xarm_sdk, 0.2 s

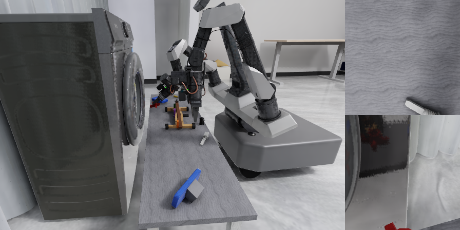R 413 -176 379, 72 -25 -65, -32 -95 1, 28. L 256 276 450, -2 -1 -100, -9 -100 1, 37. Camera 451 1023 770, -12 -92 -37, -99 13 -1
right.set_servo_cartesian([413.4, -175.9, 378.6, 178.8, -49.7, -17.5])
right.set_gripper_position(268)
left.set_servo_cartesian([255.6, 275.8, 449.6, 179.4, 1.0, -5.0])
left.set_gripper_position(357)

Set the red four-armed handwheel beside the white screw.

right.set_servo_cartesian([404.7, -115.6, 391.5, 181.1, -48.6, -6.8])
right.set_gripper_position(0)
left.set_servo_cartesian([267.5, 292.8, 476.0, 180.3, -0.5, -13.3])
left.set_gripper_position(368)
